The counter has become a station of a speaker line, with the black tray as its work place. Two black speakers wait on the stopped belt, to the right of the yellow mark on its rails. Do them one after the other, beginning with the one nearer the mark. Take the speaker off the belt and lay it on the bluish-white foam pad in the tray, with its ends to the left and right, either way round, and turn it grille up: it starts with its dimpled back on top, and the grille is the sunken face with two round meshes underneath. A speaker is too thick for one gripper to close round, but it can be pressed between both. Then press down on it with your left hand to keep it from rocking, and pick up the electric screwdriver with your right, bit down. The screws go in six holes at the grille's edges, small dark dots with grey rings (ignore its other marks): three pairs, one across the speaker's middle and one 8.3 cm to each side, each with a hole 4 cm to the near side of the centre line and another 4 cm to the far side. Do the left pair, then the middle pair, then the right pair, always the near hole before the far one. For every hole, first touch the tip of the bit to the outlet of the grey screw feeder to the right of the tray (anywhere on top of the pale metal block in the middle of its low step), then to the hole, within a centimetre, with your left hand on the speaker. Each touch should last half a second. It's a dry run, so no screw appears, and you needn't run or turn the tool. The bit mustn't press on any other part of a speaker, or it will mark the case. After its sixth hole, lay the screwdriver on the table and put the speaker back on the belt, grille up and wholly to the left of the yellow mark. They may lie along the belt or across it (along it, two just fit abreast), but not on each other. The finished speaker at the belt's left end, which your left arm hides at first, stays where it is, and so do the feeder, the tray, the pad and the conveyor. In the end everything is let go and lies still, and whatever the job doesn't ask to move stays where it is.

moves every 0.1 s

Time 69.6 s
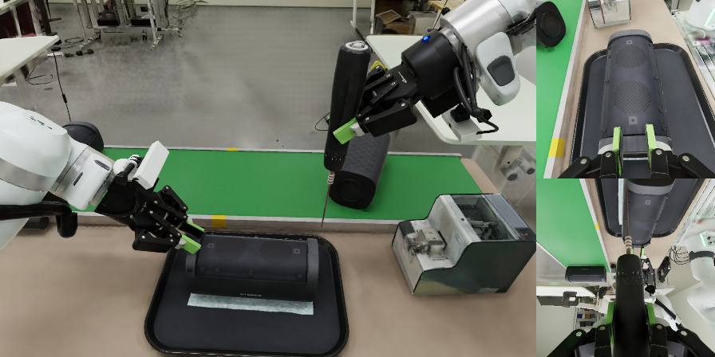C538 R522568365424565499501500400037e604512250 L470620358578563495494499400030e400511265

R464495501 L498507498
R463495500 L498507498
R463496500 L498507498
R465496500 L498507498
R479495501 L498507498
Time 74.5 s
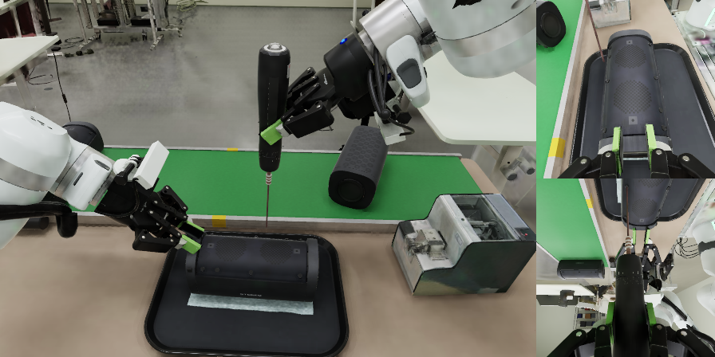C538 R501568365423564499501500400037e600510257 L470620358578563495494499400030e400511265

R535491498 L498507498
R533497499 L498507498
R534495499 L498507498
R535492499 L498507498
R535493498 L498507498
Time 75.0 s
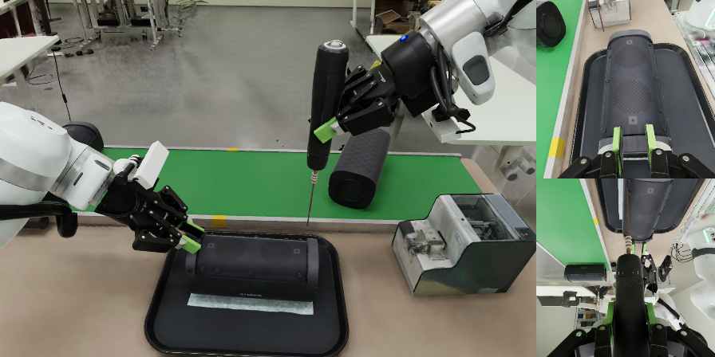C538 R519568365423564499501499400037e603511251 L470620358578563495494499400030e400511265

R534494499 L498507498
R535494499 L498507498
R535494499 L498507498
R535494499 L498507498
R534495499 L498507498
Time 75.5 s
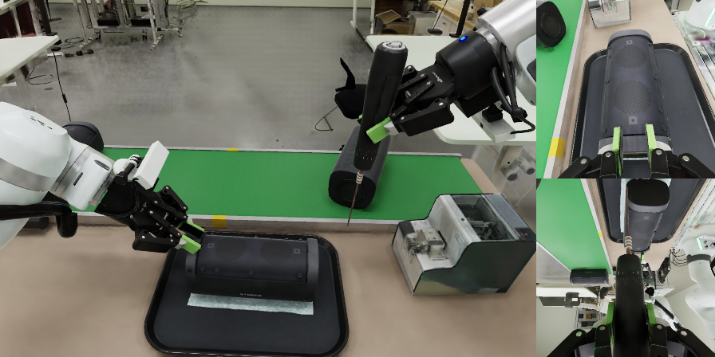C538 R537568365423564499501499400037e606512247 L470620358578563495494499400030e400511265

R534494499 L498507498
R535494498 L498507498
R535494498 L498507498
R535494499 L498507498
R534495499 L498507498
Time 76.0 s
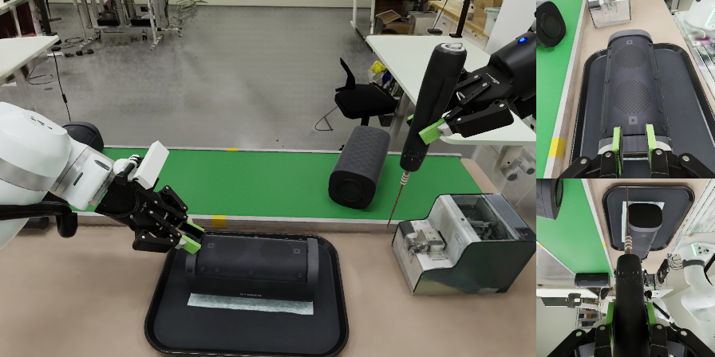C538 R554568365423564499501500400037e607513246 L470620358578563495494499400030e400511265

R535495499 L498507498
R535495500 L498507498
R535497500 L498507498
R534498501 L498507498
R524502500 L498507498
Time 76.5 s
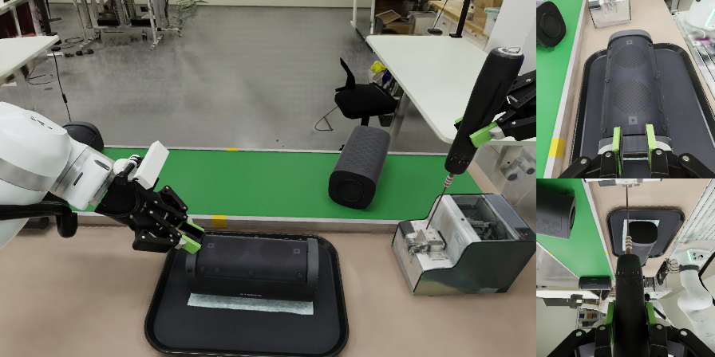C538 R573569365423564499501500400037e608512247 L470620358578563495494499400030e400511265

R515504500 L498507498
R504504500 L498507498
R502502500 L498507498
R501500500 L498507498
R500502500 L498507498
R501503500 L498507498
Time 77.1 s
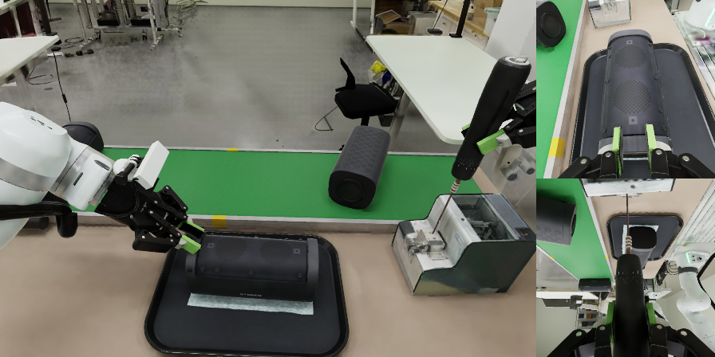C538 R575572365423564499501499400037e608512248 L470620358578563495494499400030e400511265

R501504500 L498507498
R502504500 L498507498
R503504500 L498507498
R503504500 L498507498
R503504500 L498507498
R502504500 L498507498
R502504500 L498507498
R502504500 L498507498
R502504500 L498507498
R502496500 L498507498
R501489500 L498507498
R488484496 L498507498
R474479491 L498507498
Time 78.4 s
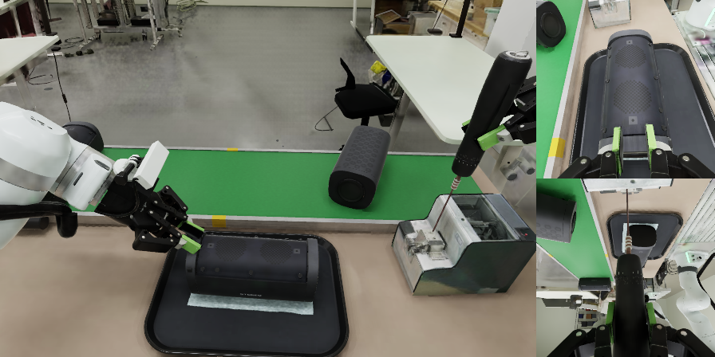C538 R573569364423564498502499400037e608512247 L470620358578563495494499400030e400511265

R464485487 L498507498
R465493489 L498507498
R468497490 L498507498
R467495490 L498507498
R467493489 L498507498
